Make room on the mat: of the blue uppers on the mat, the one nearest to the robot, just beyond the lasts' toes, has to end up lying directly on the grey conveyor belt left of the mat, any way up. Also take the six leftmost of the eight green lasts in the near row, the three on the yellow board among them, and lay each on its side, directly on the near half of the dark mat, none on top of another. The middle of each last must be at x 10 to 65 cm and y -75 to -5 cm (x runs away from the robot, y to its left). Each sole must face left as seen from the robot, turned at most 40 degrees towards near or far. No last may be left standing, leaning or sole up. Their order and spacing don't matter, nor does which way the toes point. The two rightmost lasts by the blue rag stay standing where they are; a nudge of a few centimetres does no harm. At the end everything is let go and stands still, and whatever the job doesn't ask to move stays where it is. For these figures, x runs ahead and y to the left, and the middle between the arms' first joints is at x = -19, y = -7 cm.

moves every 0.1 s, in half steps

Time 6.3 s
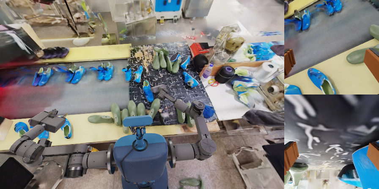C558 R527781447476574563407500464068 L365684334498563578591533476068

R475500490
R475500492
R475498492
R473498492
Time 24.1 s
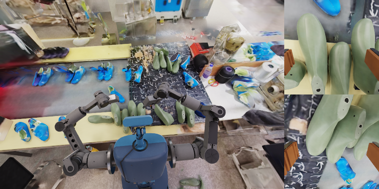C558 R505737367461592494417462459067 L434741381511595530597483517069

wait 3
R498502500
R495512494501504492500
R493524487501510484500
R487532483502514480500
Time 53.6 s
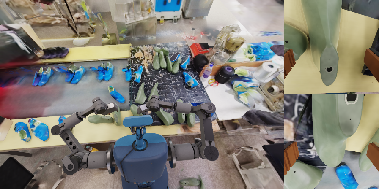C558 R493757362469595509415477453067 L432757363516598513594481529068

R491492445539492467500
R493490461534494473500
R494490475528498482500
R497494486517498491500
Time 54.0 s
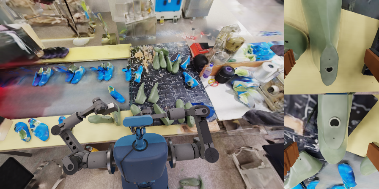C558 R492755354486594530414503449067 L432757363516598513594481529068

R500498496506498497500
hold
hold
hold
hold
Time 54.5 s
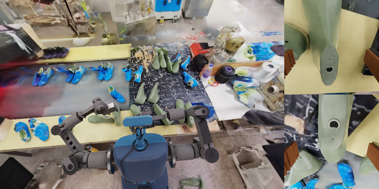C558 R492755354486594532415505448067 L432757363516598513594481529068

R496508504500502500490 L498510500502502500490
R493516507498504500490 L496520502502502500490
R491520509 L496522502
R491522509 L498520502
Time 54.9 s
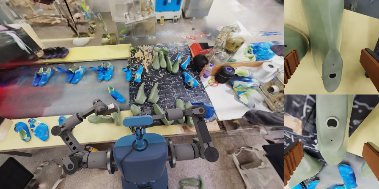C558 R491758355487594531414505450058 L431761363516598514594481528060

R493522507 L500520502
R495520510 L502522502
R495520512 L504522502
R495520510 L504520502
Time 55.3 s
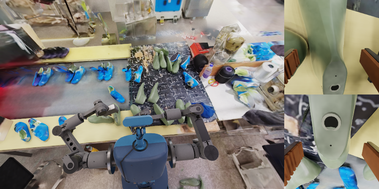C558 R490763358487594531414505450058 L431765364516598514594481528059

R495522510 L504520502
R495522510 L504522502
R495520510 L504522502
R495520510 L504522502
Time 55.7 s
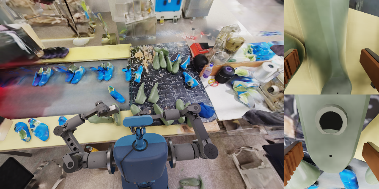C558 R488767360487594531414505450058 L432770365516598514594481528059

R495522510 L504522502
R495522510 L504520502
R498512506500502500460 L502512502500500500460
R498502500500502500460 L500504500500500500460
